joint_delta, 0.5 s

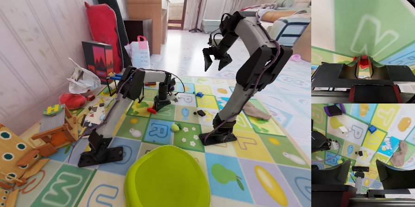R joints -10 86 109 -87 -6 -9, 278 -347 294, 45 3 -89, 1 -100 -3, 87. L joints -51 138 118 -71 0 33, 286 -16 16, -1 2 -100, -99 -10 1, 29. Camera -300 100 550, 76 -14 -63, -17 -98 0

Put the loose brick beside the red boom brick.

R500500500500500500501 L500501637368498496535
